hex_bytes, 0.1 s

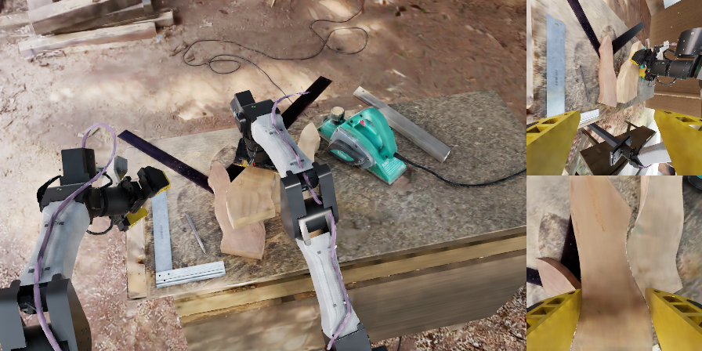R -3 901 775, 9 96 26, 96 -1 -28, 76. L -238 792 590, 59 61 52, 62 -76 19, 94. Camera 1003, 0 77 64, 100 0 0

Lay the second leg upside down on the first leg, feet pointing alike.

7F27EF7D38E17C9837A0E800800800800800800000
